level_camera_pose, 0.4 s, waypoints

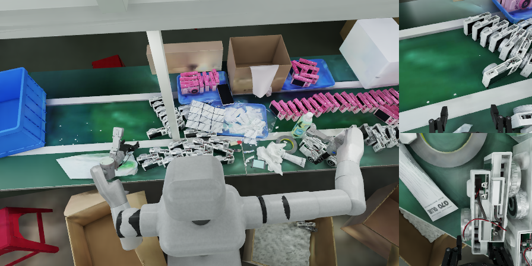R 622 1164 485, -4 100 6, 79 0 62, 37. L -394 1097 564, 11 59 80, 99 2 -15, 70. Camera 1216, -2 87 49, 100 2 0
R655791371496600506579500562037 L401774391511559580599502485070

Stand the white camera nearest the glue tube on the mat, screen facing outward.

R644776372501600499557500582000
